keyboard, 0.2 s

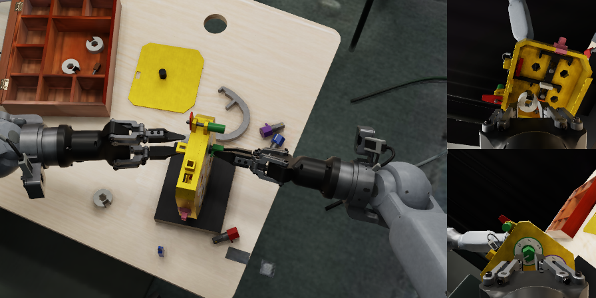R -4 882 363, -97 -3 22, 11 80 59, 19. L -73 878 377, 100 7 5, -6 96 -27, 33. Camera 1015, 0 92 39, 100 0 0

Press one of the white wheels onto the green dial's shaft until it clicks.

R> a1 k5 j1 x19 L> x33
